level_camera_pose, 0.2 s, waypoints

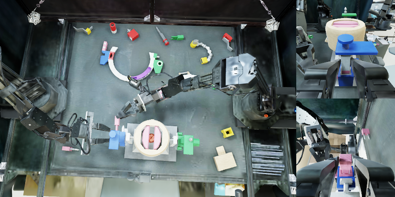R -119 884 173, -89 3 -45, 2 100 2, 21. L -128 840 94, 96 27 -7, -7 0 -100, 16. Camera 1008, 0 96 27, 100 0 0
R470721293411503455502600502021 L468710274596527493493500400016

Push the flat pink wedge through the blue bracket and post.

R471721292412503453503600501000 L468709274596526493493500400000
